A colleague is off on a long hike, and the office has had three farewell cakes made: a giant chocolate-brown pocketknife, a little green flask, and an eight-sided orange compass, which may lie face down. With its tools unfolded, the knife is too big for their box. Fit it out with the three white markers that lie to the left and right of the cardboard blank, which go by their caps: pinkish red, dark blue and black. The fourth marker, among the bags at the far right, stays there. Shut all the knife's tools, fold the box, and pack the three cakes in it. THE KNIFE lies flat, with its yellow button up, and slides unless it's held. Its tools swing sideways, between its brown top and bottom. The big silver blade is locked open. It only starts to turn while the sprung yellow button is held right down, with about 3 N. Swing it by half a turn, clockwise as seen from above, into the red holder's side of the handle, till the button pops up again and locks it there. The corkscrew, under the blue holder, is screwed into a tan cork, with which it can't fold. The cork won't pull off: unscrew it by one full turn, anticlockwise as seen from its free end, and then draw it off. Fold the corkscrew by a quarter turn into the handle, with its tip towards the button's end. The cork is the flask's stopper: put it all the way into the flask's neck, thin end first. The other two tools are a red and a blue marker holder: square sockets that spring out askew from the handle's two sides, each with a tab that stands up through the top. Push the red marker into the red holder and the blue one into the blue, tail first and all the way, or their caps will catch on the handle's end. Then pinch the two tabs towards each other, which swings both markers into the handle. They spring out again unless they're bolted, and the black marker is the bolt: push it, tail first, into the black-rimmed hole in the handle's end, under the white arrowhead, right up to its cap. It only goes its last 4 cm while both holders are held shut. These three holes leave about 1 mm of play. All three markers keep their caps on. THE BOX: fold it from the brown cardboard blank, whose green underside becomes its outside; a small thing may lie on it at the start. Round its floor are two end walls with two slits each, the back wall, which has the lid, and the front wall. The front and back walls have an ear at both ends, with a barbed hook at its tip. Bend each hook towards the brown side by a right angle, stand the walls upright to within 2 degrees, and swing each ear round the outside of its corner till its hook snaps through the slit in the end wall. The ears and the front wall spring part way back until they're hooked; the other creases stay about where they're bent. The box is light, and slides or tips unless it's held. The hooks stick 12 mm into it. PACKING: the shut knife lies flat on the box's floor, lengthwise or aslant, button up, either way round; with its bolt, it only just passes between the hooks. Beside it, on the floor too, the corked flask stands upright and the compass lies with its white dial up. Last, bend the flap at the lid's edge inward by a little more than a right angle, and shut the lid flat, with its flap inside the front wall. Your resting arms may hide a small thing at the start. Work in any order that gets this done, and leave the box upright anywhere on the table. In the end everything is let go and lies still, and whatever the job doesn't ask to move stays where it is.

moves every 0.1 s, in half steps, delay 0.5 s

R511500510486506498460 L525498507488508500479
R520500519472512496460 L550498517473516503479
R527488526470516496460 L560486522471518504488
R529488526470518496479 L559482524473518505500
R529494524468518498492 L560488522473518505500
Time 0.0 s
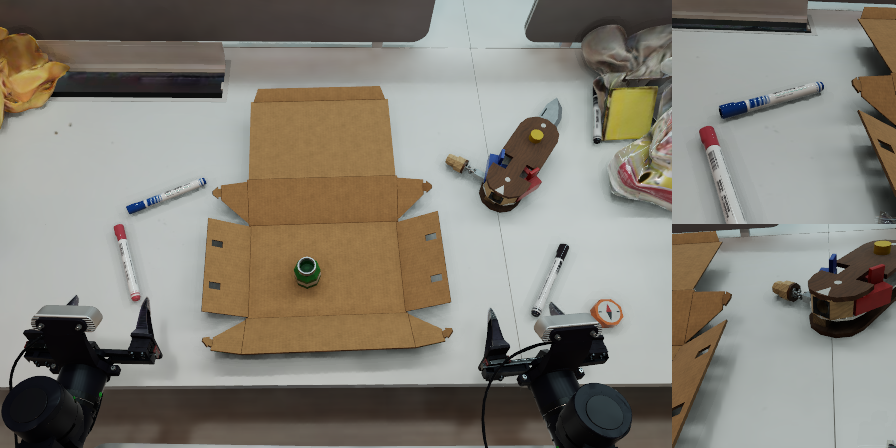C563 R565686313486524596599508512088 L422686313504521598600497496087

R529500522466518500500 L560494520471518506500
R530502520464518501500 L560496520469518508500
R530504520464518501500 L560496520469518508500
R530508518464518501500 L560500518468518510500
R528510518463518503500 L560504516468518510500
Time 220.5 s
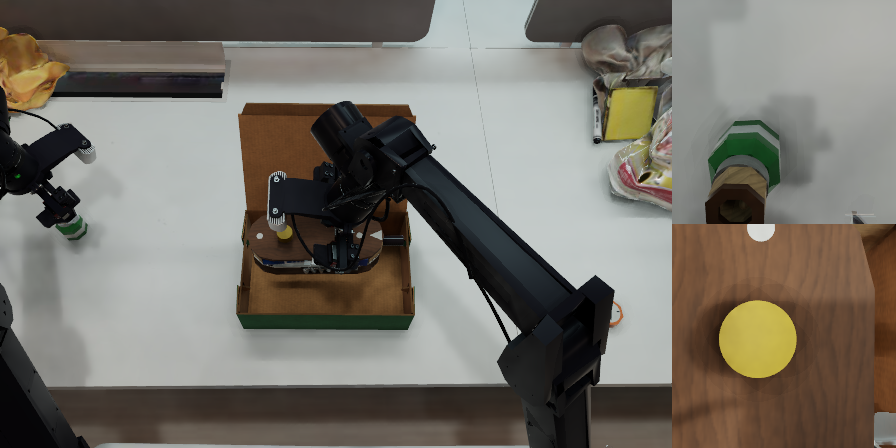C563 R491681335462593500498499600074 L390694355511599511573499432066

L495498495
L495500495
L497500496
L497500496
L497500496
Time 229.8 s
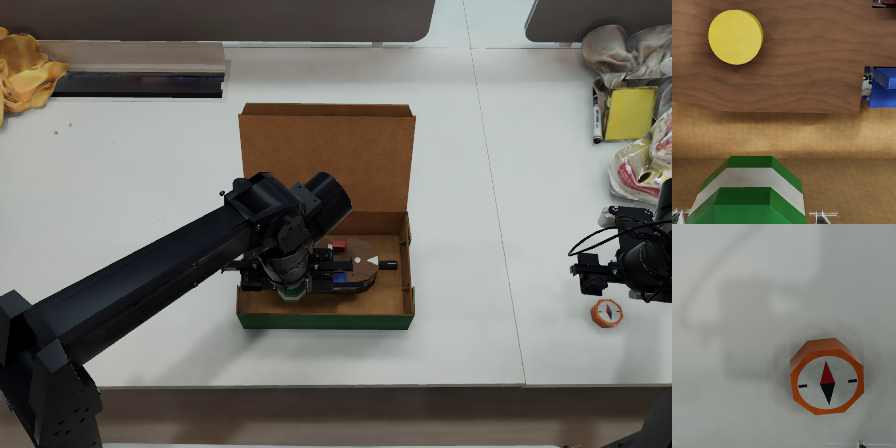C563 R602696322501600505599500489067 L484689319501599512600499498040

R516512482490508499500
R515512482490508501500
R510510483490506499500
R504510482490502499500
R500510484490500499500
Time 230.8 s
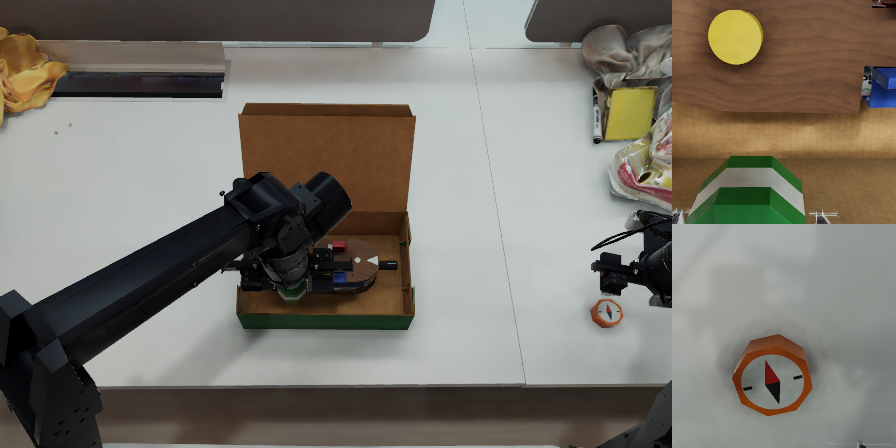C563 R609698320501600503598500479067 L484688319501599512600499498040

R500508484492500499500
R500508484492500499500
R500508484492500501500
R498508484492500501500
R498508484492500501500
R498508484492500501500
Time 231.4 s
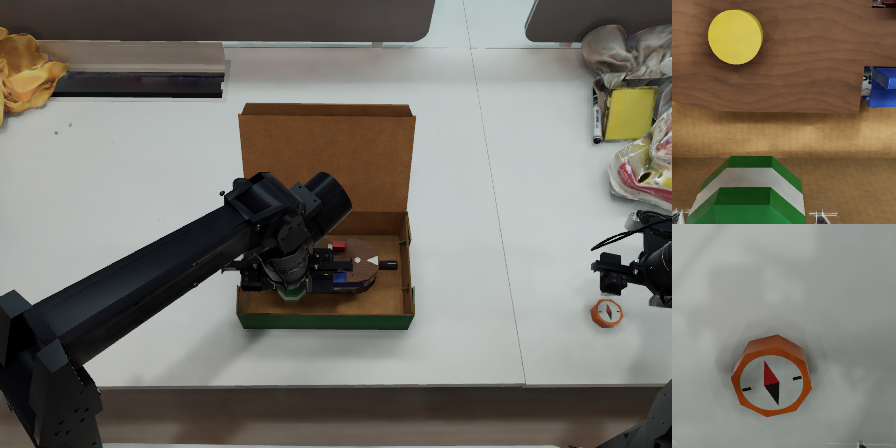C563 R609698321501600503598500479067 L484688319501599512600499498040

R498508484492500501500
R498508484492500501500
R498508484492500501500
R498508484492500501500
R498506486492500499500
R499506490494500499500
R501504494
R499504496
R501502496
R501502496
R501502496
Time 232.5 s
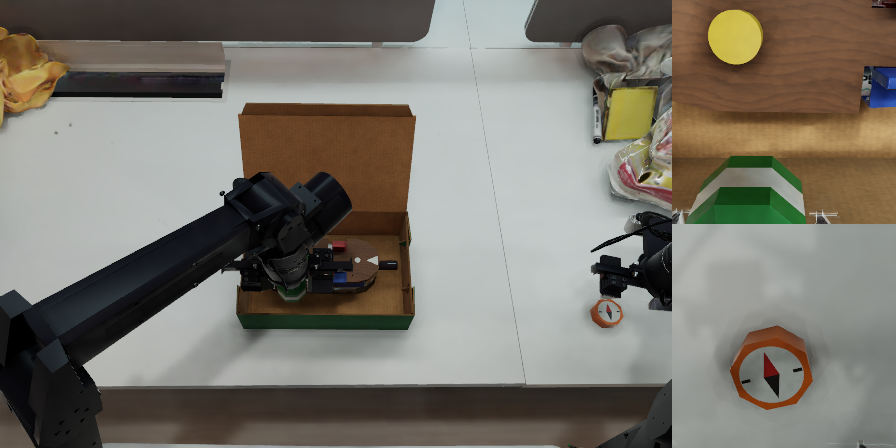C563 R609698319501600501598499478067 L484688319501599512600499498040

R499504496498486500500 L500508500
R499506496496472499500 L500516500
R499508496496462499500 L502538500
R498508498498460500500 L502554502
R498534498498474500500 L502562502
R498560500500488500500 L503564504
R500574502 L503564504
R503572506 L501564506
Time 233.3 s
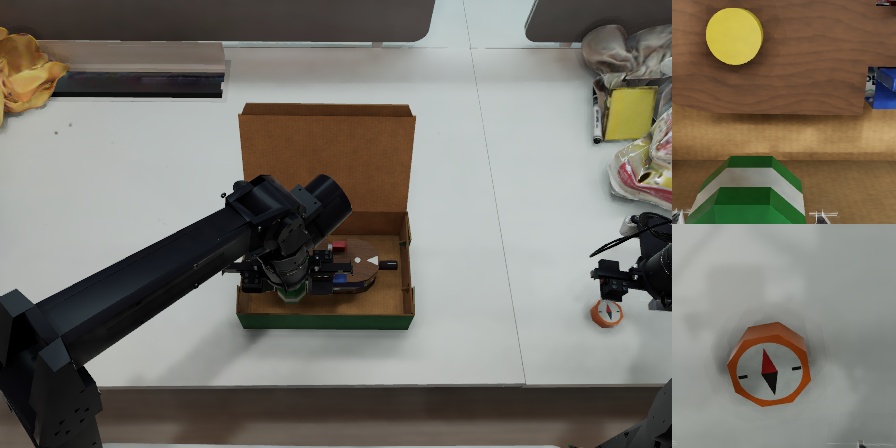C563 R609699319501600499600499491067 L484692319501599511600499498040

R503542508 L501546506
R501514506 L501528504
R499500504500498498460 L501518504
R498502502500498500460 L498520502
R498470500500498500473 L498516500
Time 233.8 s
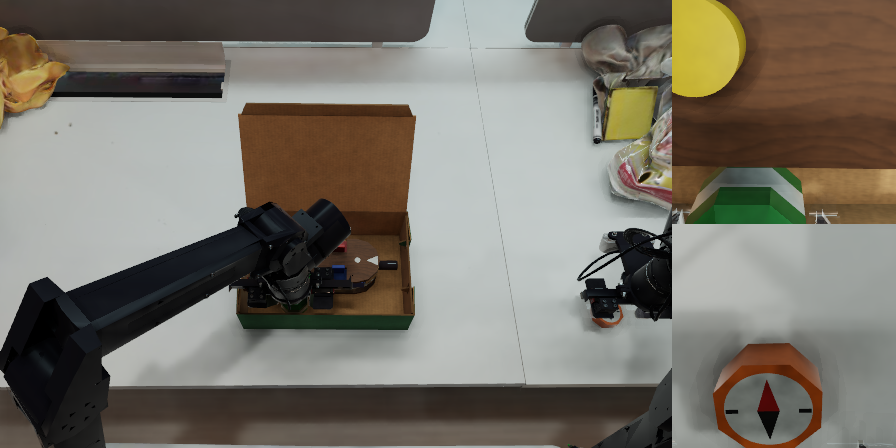C563 R608712317500600498600500501067 L484706318501599511600499499040

R498440500500498500484 L498510500
R498420500500498500484 L498508502
R496446497498498500484 L498508500
R474456497 L498508500498500502514
R458450500 L496506499498500502509
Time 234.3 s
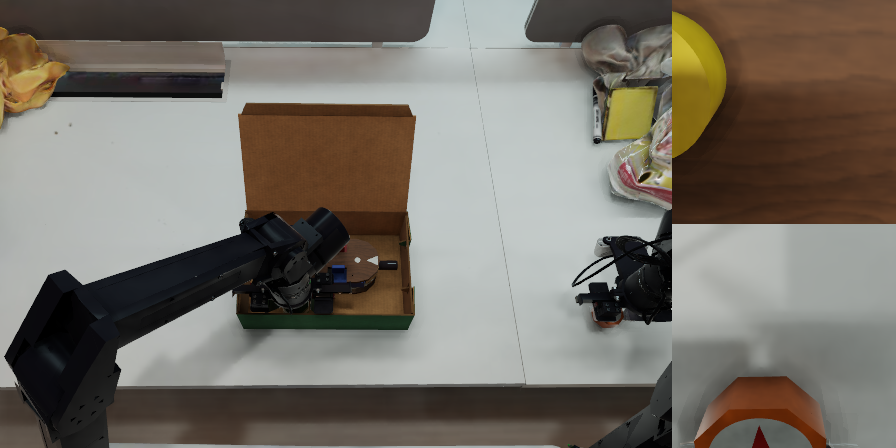C563 R609713318501600499600499501042 L485710319502599512600499499040

R451436504 L496506499498500502505
R441456504 L496478499
R429478503500504502490 L496450499
R423488506 L496432497
R449492503 L495454495
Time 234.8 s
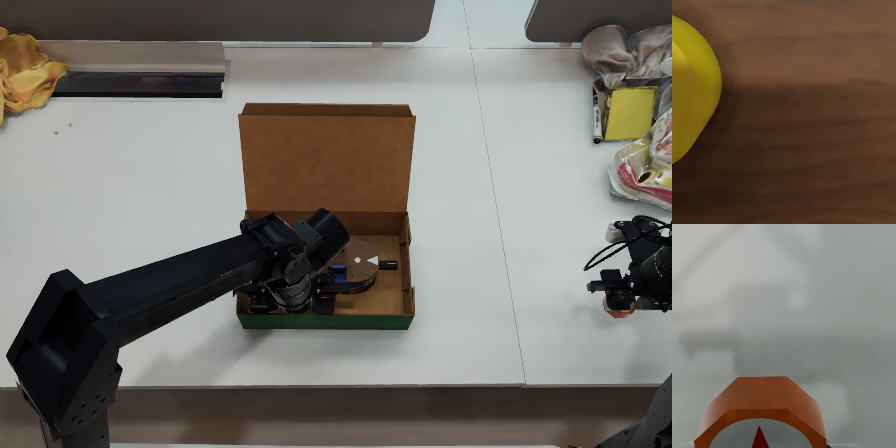C563 R605699319501600498600499503042 L485710319502599512600499499049

R449494503 L495456493
R437496504 L495446493
R421494506 L497430496
R449496503 L495454493
R451496504 L481478493496490497494
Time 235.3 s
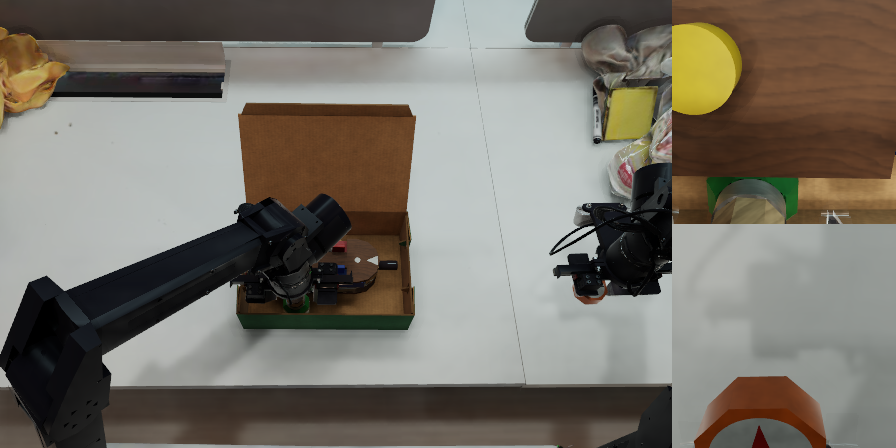C563 R592692321501600499600499504042 L485701320502599512600498499048

R441494506 L469490494497480492494
R422494508 L462488497498474488500
R449496505 L478492499499482490500
R451498506500506500490 L482494500497484490500
R440496508500506500490 L476492497498480488500
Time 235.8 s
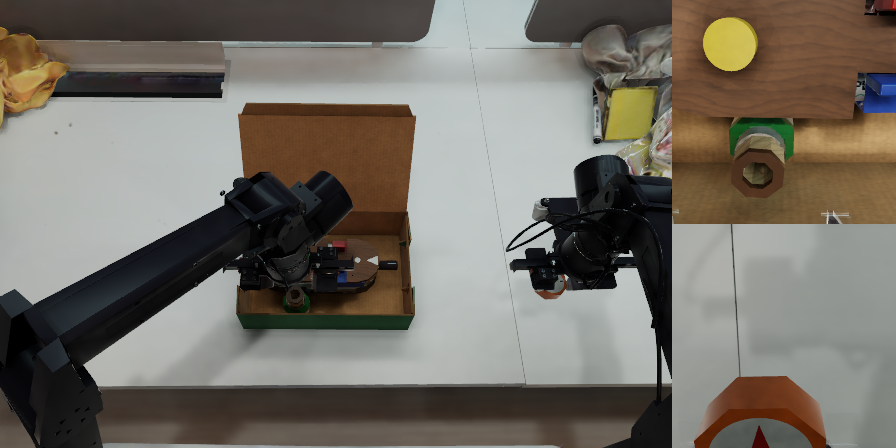C563 R577692322501600499600499503042 L484688319502599512600498500046

R424496510 L466488500500474486500
R449496505 L478492499499482490500
R449496505 L482494500499484490500
R438496508 L476492499500480488500
R424496508 L467488502502476486500
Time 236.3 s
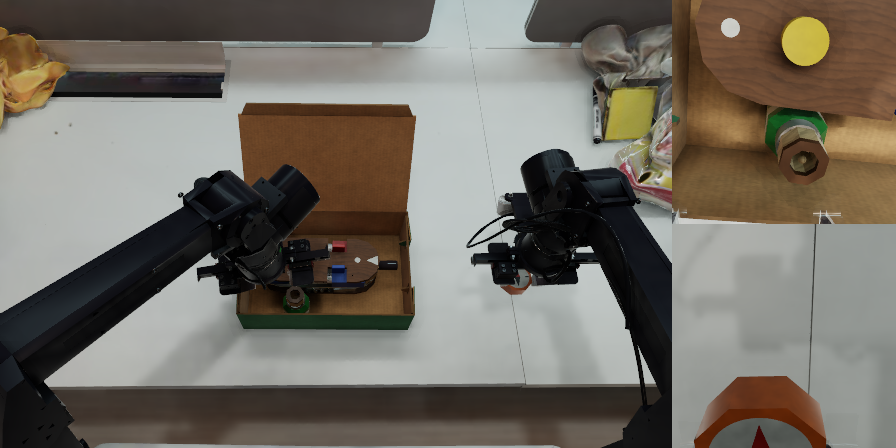C563 R562691324501600499600499502042 L476685319507599513598491516043

R451496504 L480492501501482490500
R450498495 L479490505502480488500
R439500490 L473484508502476484500
R437502488 L470484510502476486500
R439500488 L476482513502476486500
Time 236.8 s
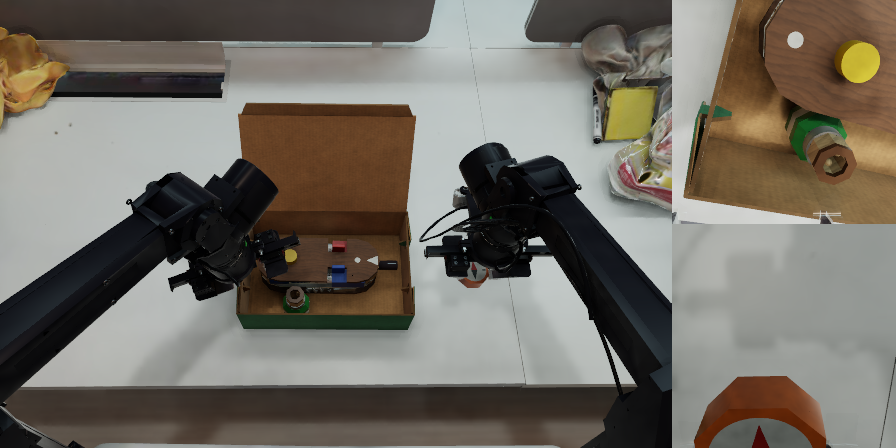C563 R546690326500600499600500502042 L469682319513598516593483532043

R433500489 L476478517504472484500
R439500490 L478478517504474486500
R441502488 L483478522506474487500
R435500487 L486474528506474485500
R441500488 L490472531508476485500
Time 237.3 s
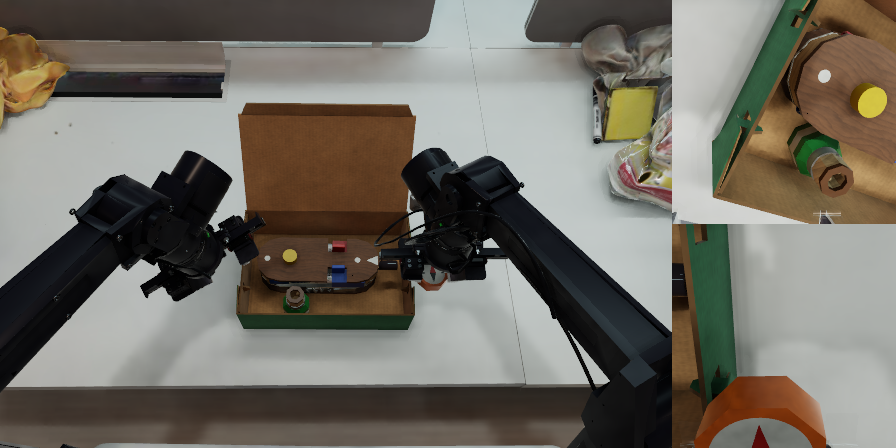C563 R533690324500600499600500502042 L462678321518596522584474547043

R441500488 L494472533508474485500
R435500489 L497472536508472485500
R441500490 L498472534508476487500
R471500492 L497470540512472487500
R496498497 L493466550514464488500
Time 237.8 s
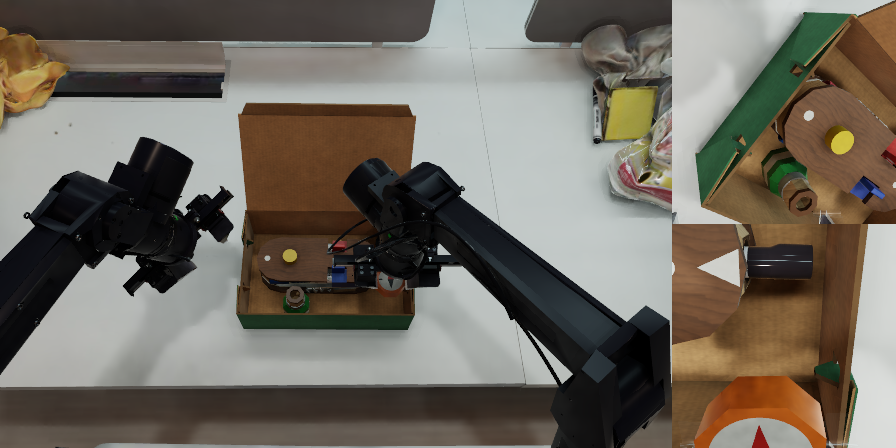C563 R516691321500600499600500502042 L457671326521593531569463562043

R504498503 L492460558516460486500
R504498503 L492460558516460486500
L492462558518460488500
L492462558518458488500
L493464554517462490500
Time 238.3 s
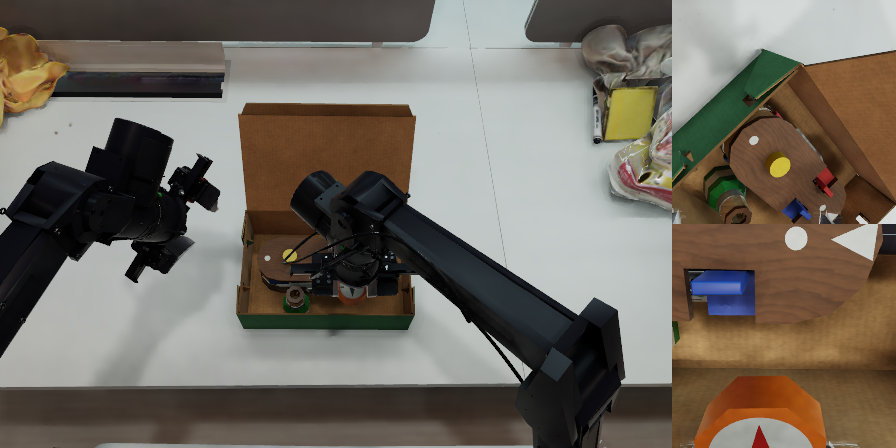C563 R506691319500600498600500502042 L456664334521588543550452572043

L494468548515468492500
L495474540513474494500
L497486526508484497500
L499490522506486497500
L499490522506486497500
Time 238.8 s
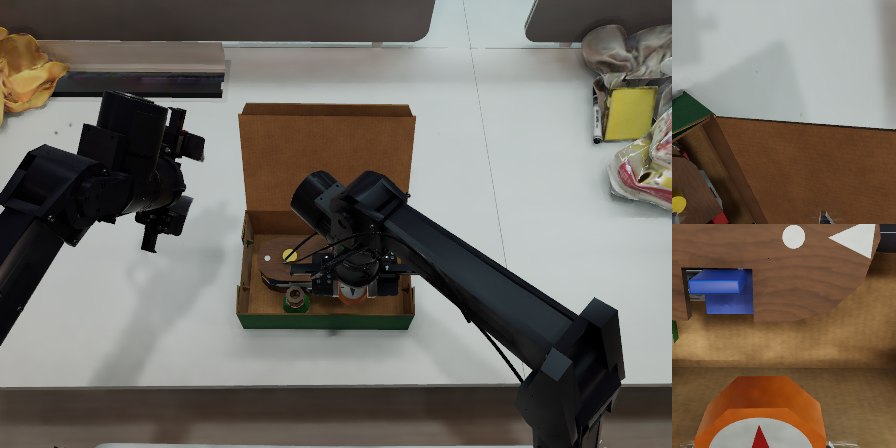C563 R506691319500600498600500502042 L454654346512579560522439576043

L499488522508488499500
L499488520508488499500
L499490520506490499500
L499490520506490499500
L497492520506490499500
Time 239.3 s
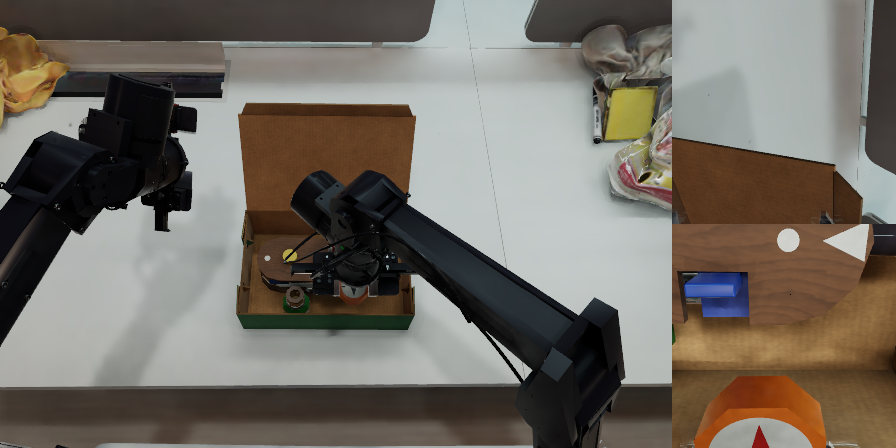C563 R506691319501600499600499501042 L453650352505575566509434574043

L500494516504492499500
L501498510
L501500506
L501502506
L501502506
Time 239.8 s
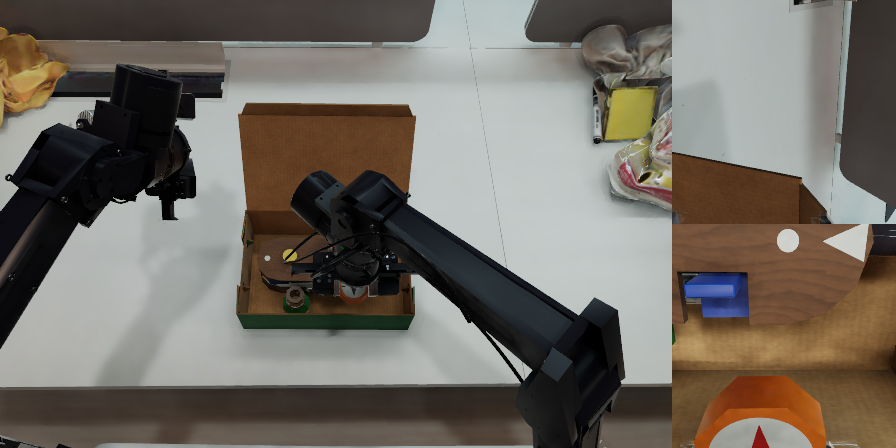C563 R506691319501600499600499501042 L452647355500572569503431572043

L501502506
L501502506
L501502506
L501502504
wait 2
R498510500
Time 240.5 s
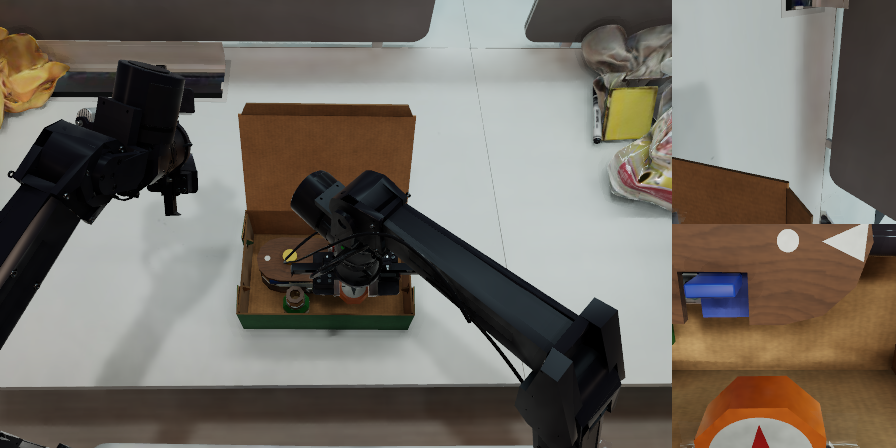C563 R506691319501600499600499501042 L452647356499572570501430572043

R496518499
R498540502
R498556502
R498564502
R496564503
R495564505
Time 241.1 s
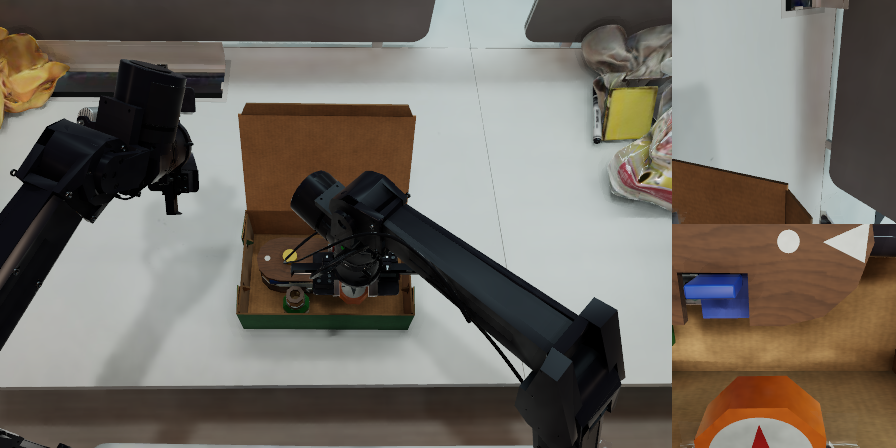C563 R506692319501600499600499501042 L452647356499571570501430571043

R496564503
R497546504
R497528504
R498518502
R500520500
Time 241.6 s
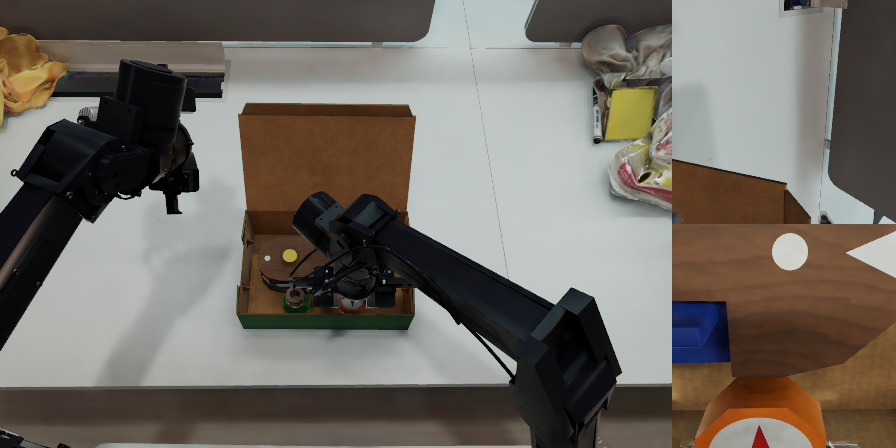C563 R506704319501600499600499501042 L452647356499571570501430571043

R502516498
R500510500
R500506500500500500514
R500506500500500500509
R500506500500500500506
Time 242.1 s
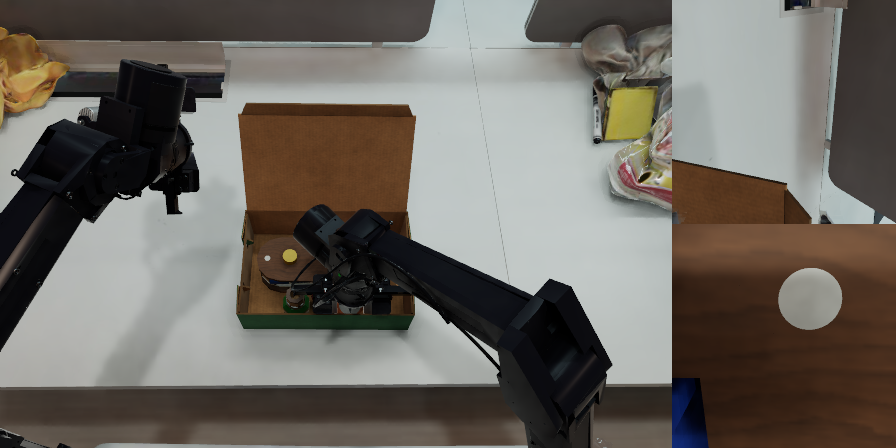C563 R505712319500600499600500501042 L452647356499571570501430571043

R502504498
R502504498
R502504498
R502474498
R502444498
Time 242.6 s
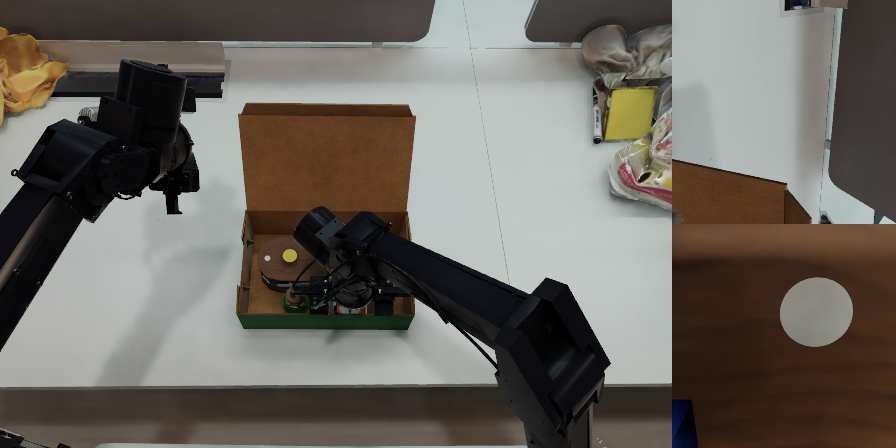C563 R505713319500600500600500501051 L452647356499571570501430571043

R502426498
R505424495
R507426493
R507426493
R529440496510490499460
R553452497522482499460
R562456504530474500463
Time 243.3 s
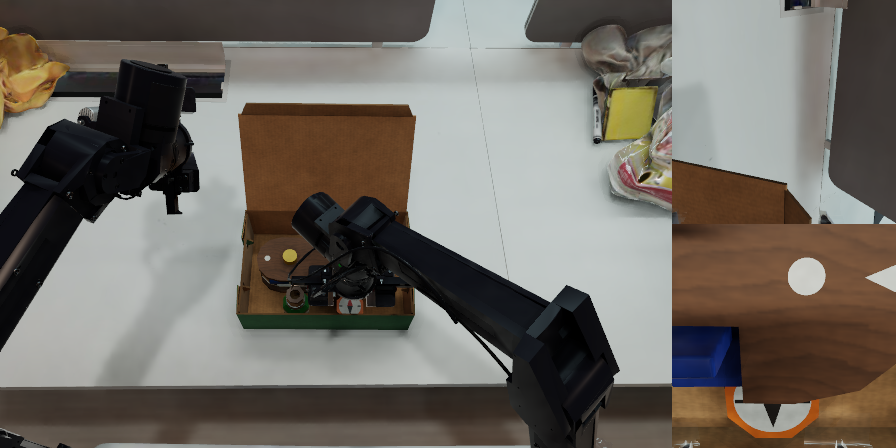C563 R505701320500600500600500501051 L452647356499571570501430571043

R559458512534472502483
R549464514532472504500 L527500508
R540468517527474506500 L556502516
R534472519524478505500 L568502517
R534472521524480505500 L566502517
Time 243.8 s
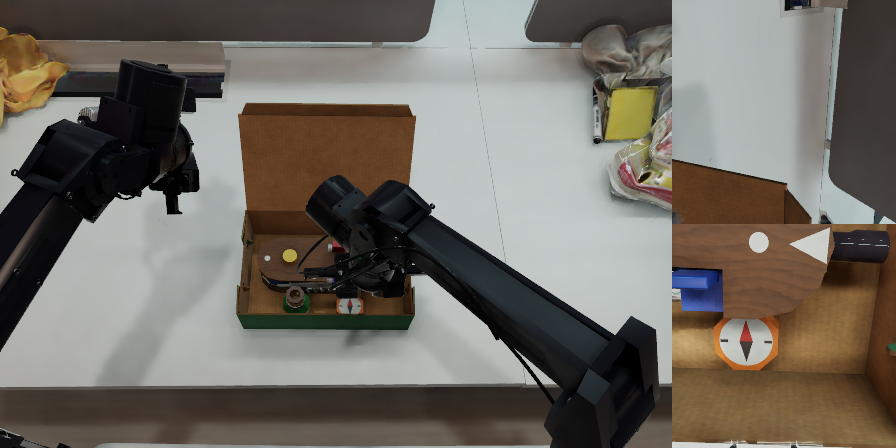C563 R513686319499599511600500509002 L452647356499571570501430571043

R533472523524478505500 L566500517
R531474524522478505500 L564502517500498500500
R527474526521478507500 L562502516
R525474525523476509500 L562500516
R523472525523476511500 L563502514500496500500
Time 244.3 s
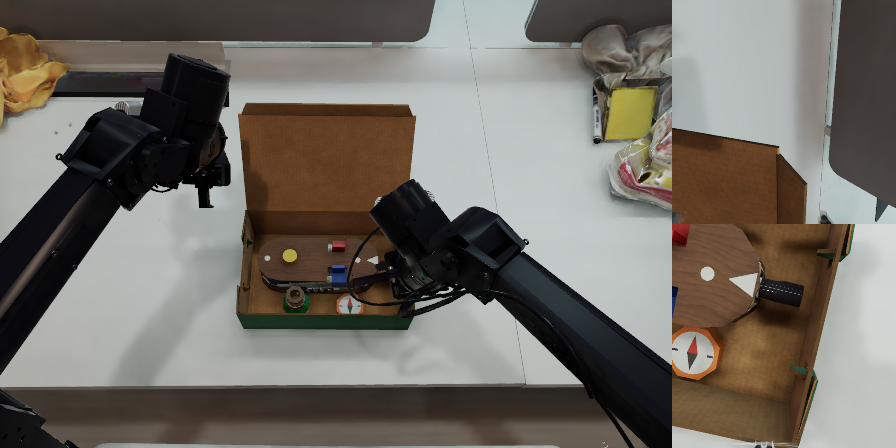C563 R525678322492595531597500525000 L465648360499571570502430571043

R528466532524472513500 L533502506
R533462539528470514500 L506500501
R517474526521476509500 L492494499
R511474524519476511500 L494496499
R515474522519476513500 L494498499
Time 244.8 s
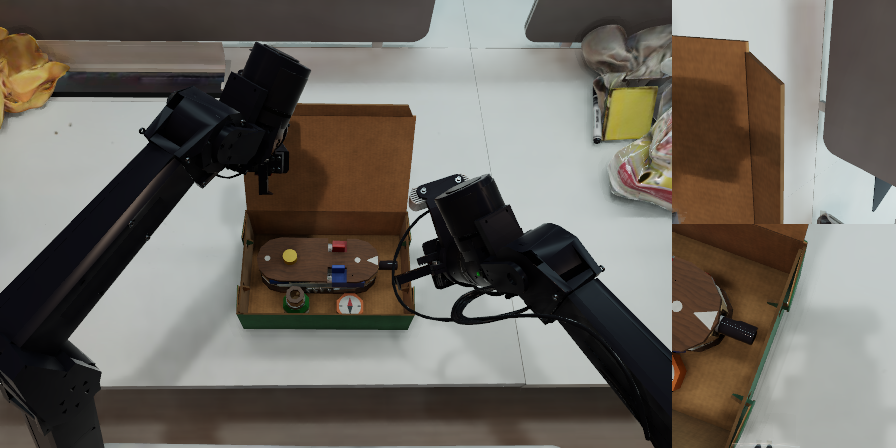C563 R534671327482587545593499538000 L482648365499570571501429571043

R521472525521478513500 L494498499
R504482517515482510500 L494498499
R502484514511484508500 L494500499
R504484513511486508500 L496498499
R506482515511486510500 L496498499
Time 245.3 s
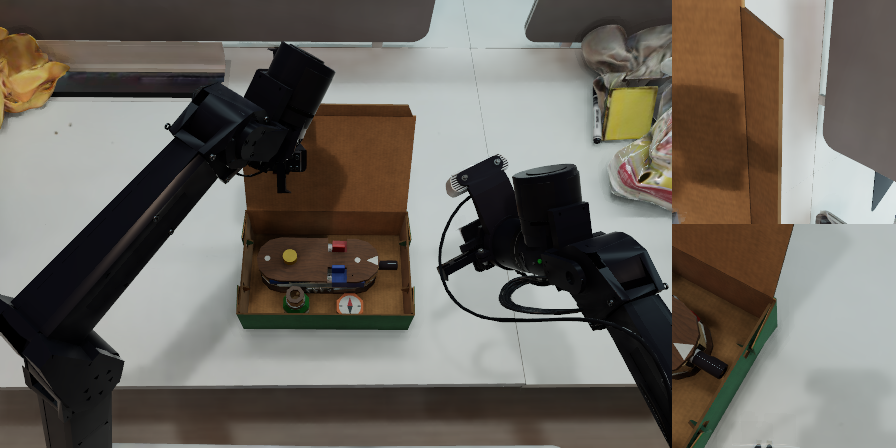C563 R543665334468578554586500551000 L484648365499571571500429571043

R500484514511486510500 L494498499
R498486512509488507500 L494500499
R500484512511488508500 L494498499
R500484512509488507500 L494498499
R500484512509488507500 L494498499
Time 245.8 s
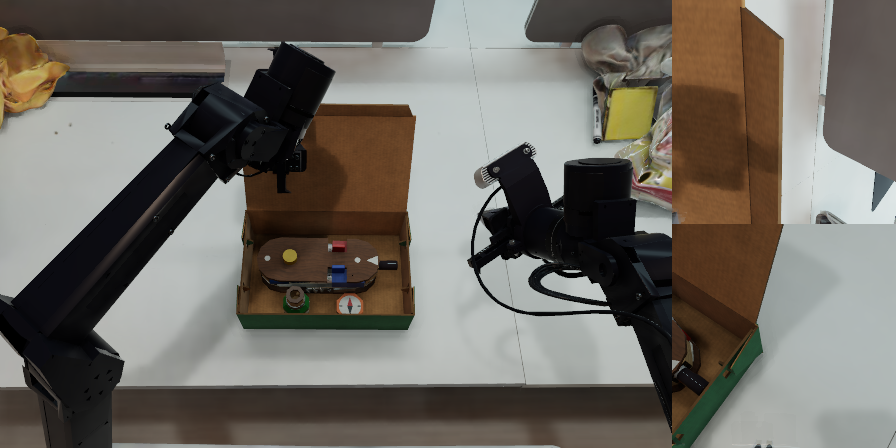C563 R547661337460571557582500558000 L484648365499571571500429571043

R495490507507490505500 L494498499
R493492505506492503500 L496498499
R492494503506494503500 L496498499
R492494503503496504500 L494498499
R492496503503496504500 L494498499
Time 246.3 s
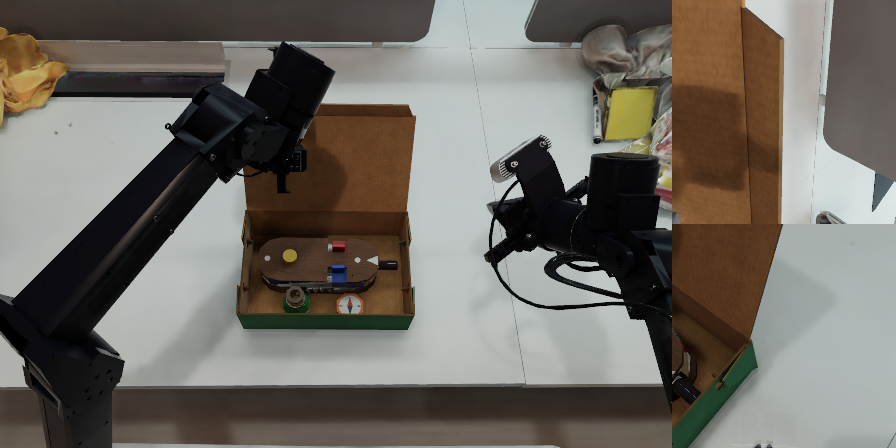C563 R549659339454567558579500562000 L484649365499571571500429571043

R492496503503496504500 L494498499
R492496503503494504500 L494498499
R492494501503494504500 L496498499
R492496501502496502500 L496498497
R492496503 L494498499
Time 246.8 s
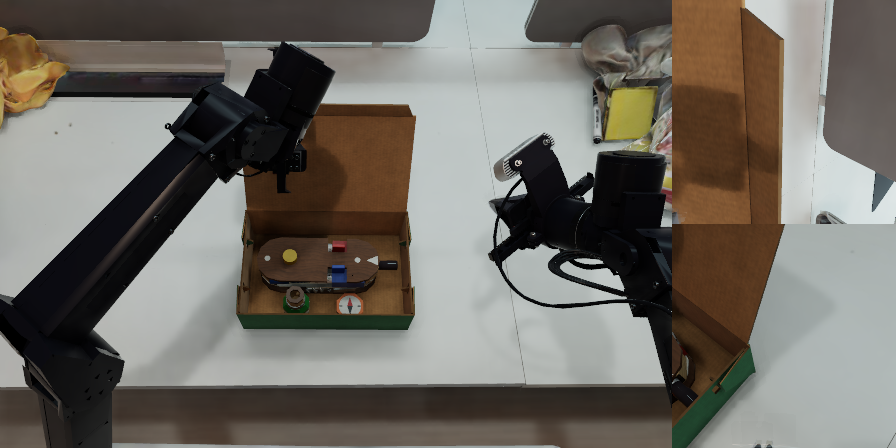C563 R549659339454566559578499562000 L484649365499571571500429571043

R494496503 L494498499
R496496503 L494498499
R496498503 L494498499
R496498503 L494498499
R494498503 L496498499
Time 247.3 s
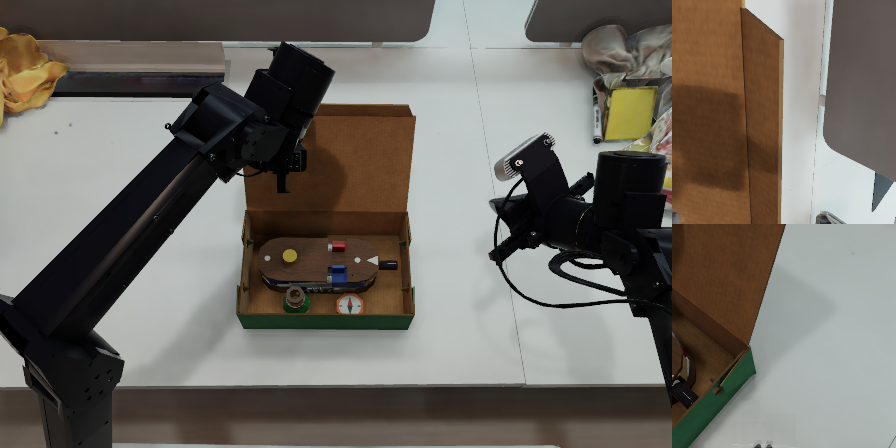C563 R549659339453566559578499563000 L484649365499571571500429571043

R496498501 L496498499
R496498501 L494498499
R496496501 L494498499
R494498501 L494498499
R494498501 L496498499
R496498501 L496498497
R496498501 L496498497
R496498501 L496498499
R496498501 L496498499
R496498501 L496498499
R496498501 L496514516
R496498499 L496530534
L498542544
L502544545
L505526525502504498460
L505514505502504498460
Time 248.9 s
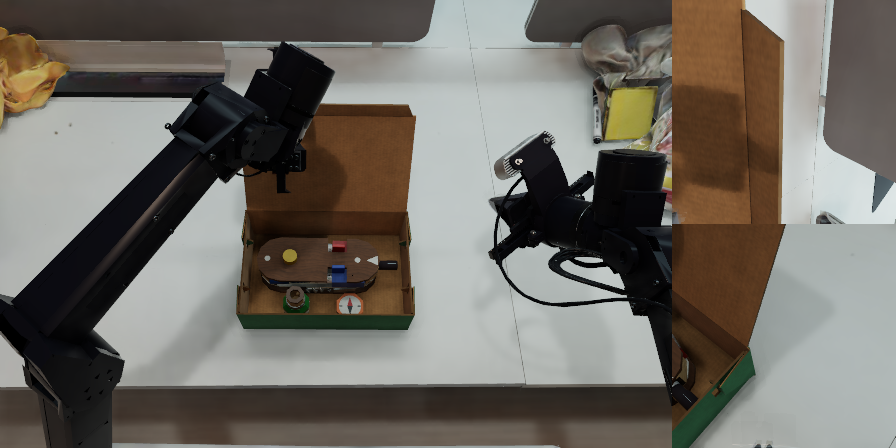C563 R549658339453566559578499563000 L484649365498571571500429571043

L506500497502504498472
L503506490496504501491
L504496486512502500500
L503494476528502500500
L504492470534502498500
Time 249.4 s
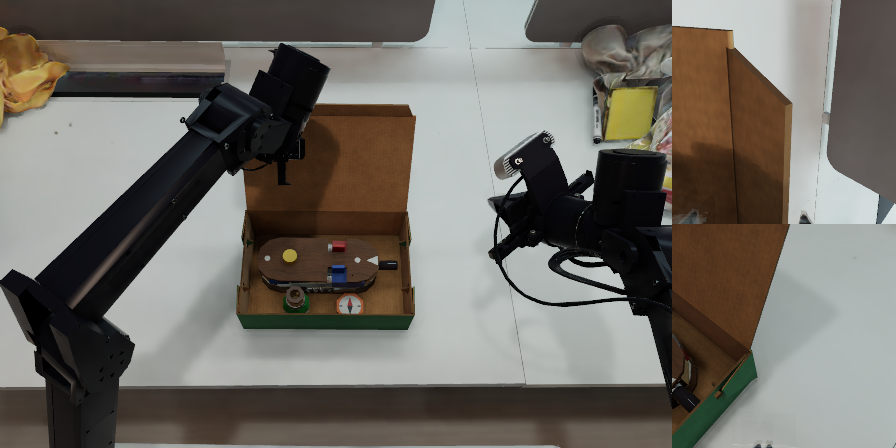C563 R549658339452565559577500563000 L482656374497569572499428569010

L504490472534502498498
L505492474534502498498
L505492476536502501498
L505492476536502501498
L503492474536502501498
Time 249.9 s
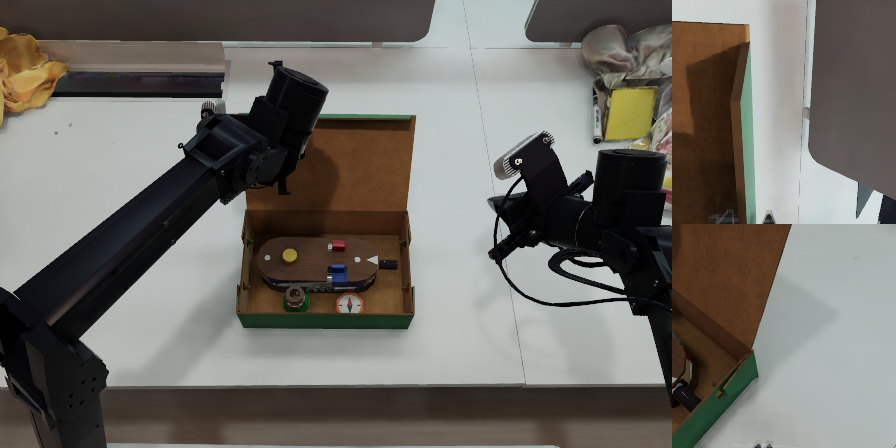C563 R549658339452565559577500563000 L483657370497558581500419558003

L503492474536502501498
L503494476538502501498
L505494476538502501498
L503494474538502501498
L503494476538502501498
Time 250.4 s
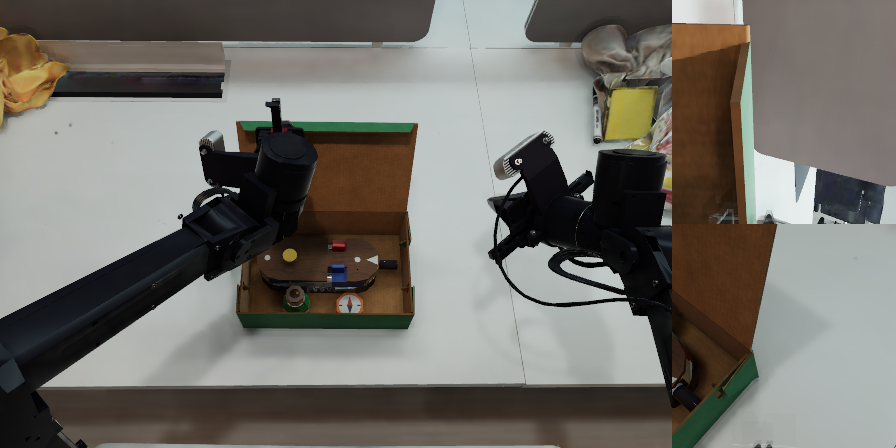C563 R549658339452565559577500563000 L483655364497532595500405532003

L503494476538500501498
L503494474538500501498
L504494472538500501498
R485490524498504500500 L503494480526502501498
R468478546496508497500 L503494490512502502498
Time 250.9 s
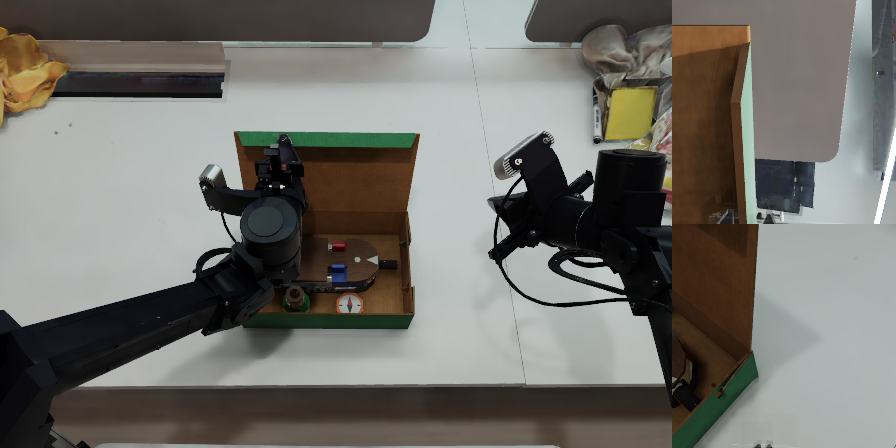C563 R549658339452565559577500563000 L482655359497501600500400501003

R466474556495512495500 L504496497
R468478556493516495500 L504496499502502500522
R468480558491516495500 L504496499502502500522
R469482554493516495500 L504496499502502502516
R465486552493516495500 L505500476
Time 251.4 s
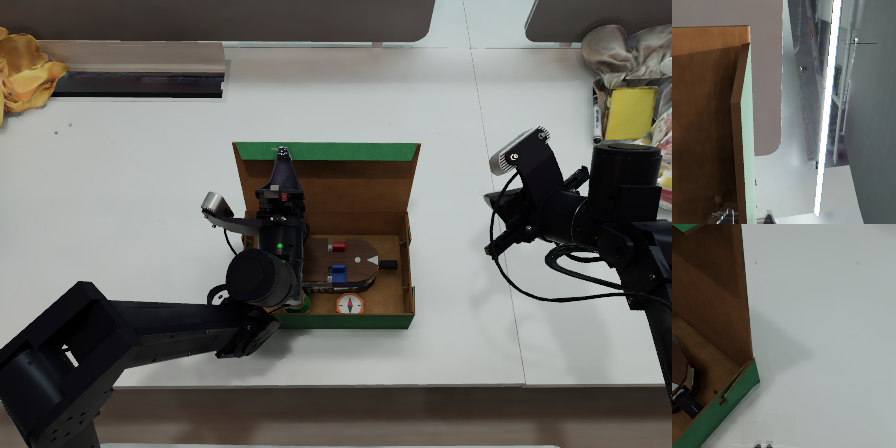C563 R545656343452566558577499564000 L482655355496480598500402480003

R457488549491516495500 L504506456
R458492547491516495500 L503504450
R453500538491518495500 L484498454500502498500
R445506533491518495500 L468500453494502499500
R446508529491516495500 L461502457492500499500
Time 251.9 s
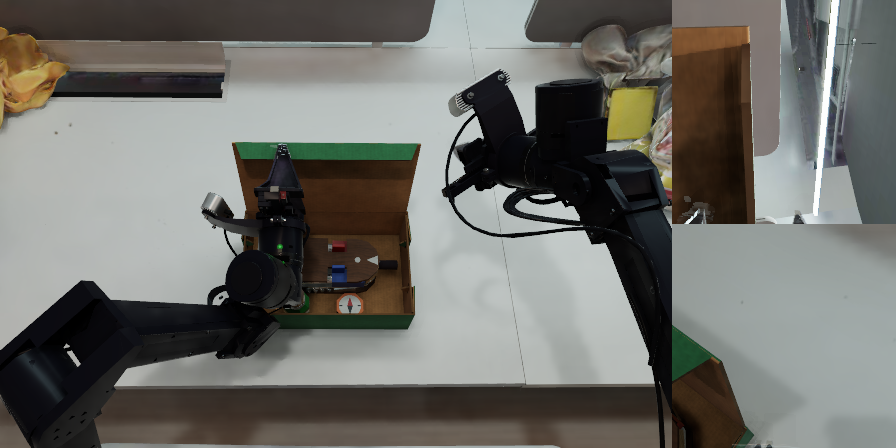C563 R535650357459569560582499557000 L483656353496480598501402480024

R446510525493516495500 L451506471490502501500
R445514523493518495500 L440506484490502501500
R443514521493516495500 L439502492490504501500
R472512512494512497500 L442506492490506501500
R499506504496510497500 L440506494490506501500
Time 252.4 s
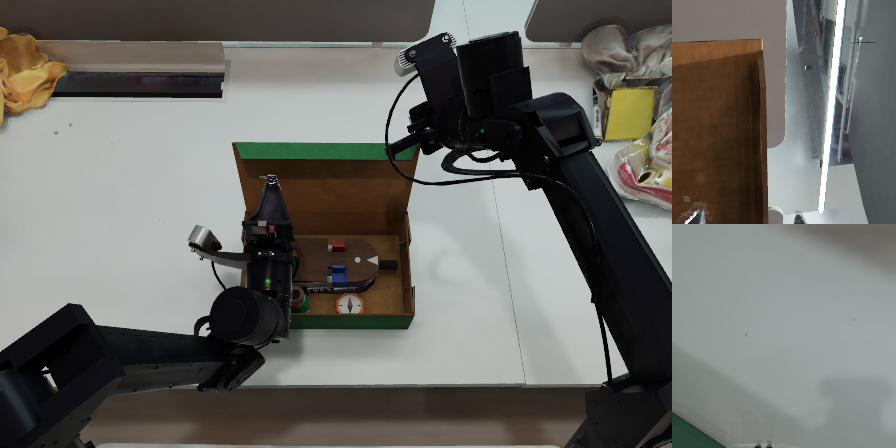C563 R520649366466574558586500550000 L477657342496483599501401483024

R510498503500508498500 L444508495490506501500
R509500505500506498500 L442508494488508500500
R509502505 L442510494488508502500
R508502503 L448510495488506502500
R508500503 L472510496490506501500
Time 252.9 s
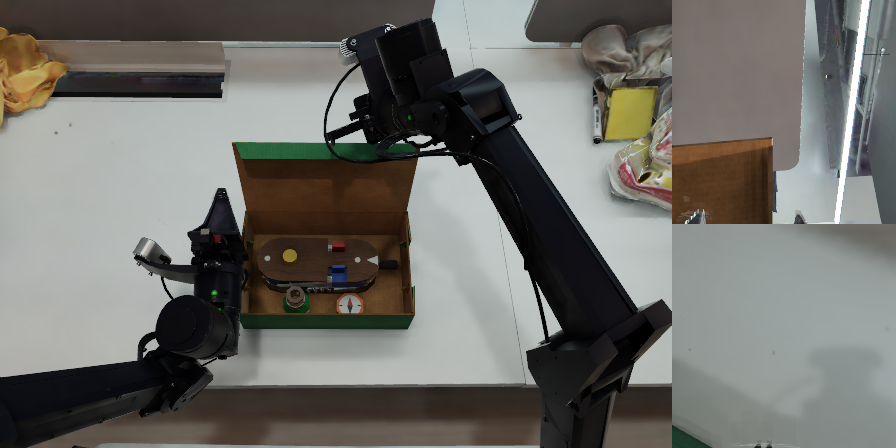C563 R508651369470577556589501545000 L460658339494491599501400491024

R508500503 L478508497492508501540
R508500503 L476508497494506501540
R508500503 L478506497494506501540
R508500503 L484504498496506501531
R506500503 L488504498496506499518
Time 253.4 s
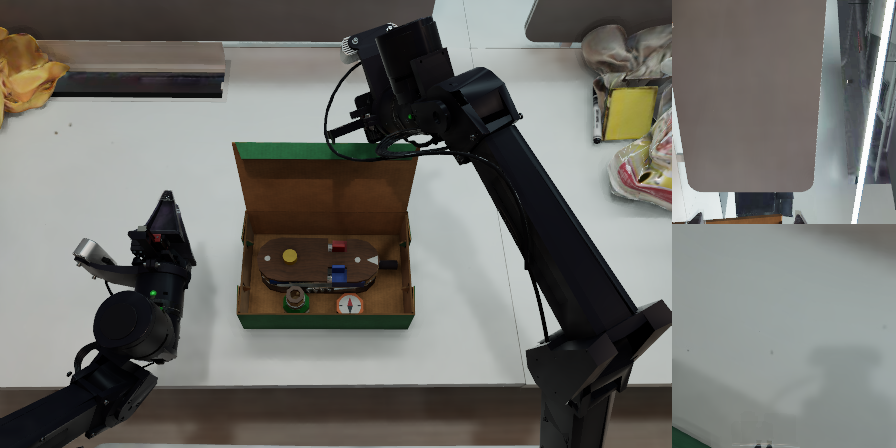C563 R509651369471577557589501545000 L445658337495499600500400499024

R508500503 L490502499496504499506
R508502503 L492502499
R508502503 L492502499
R508502503 L492498499498506500500
R508502503 L494500499
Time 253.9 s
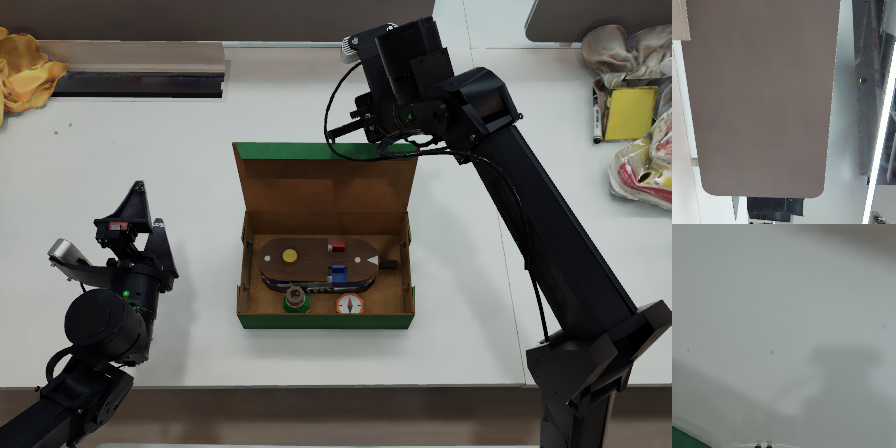C563 R509651369471577557589501545000 L439659337496502600501400502087

R508500503
R505500505 L504498501
R505500505 L506496501
R508500503 L506496501
R508500503 L506496501
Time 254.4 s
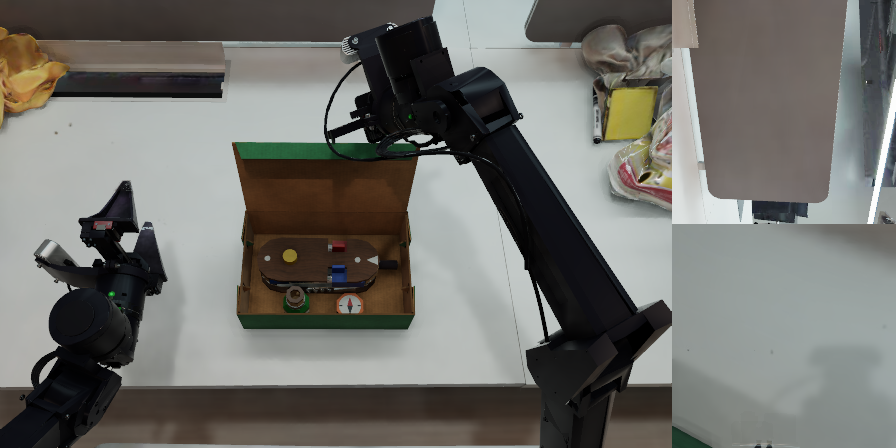C563 R509651369471577557589501545000 L435659336496504600501400505087

R508500503 L506496501
R508500503 L506496501
R508500503 L506496501
R508502503 L506496501
R506502503 L506496501
R504502503 L504496501
L502496500
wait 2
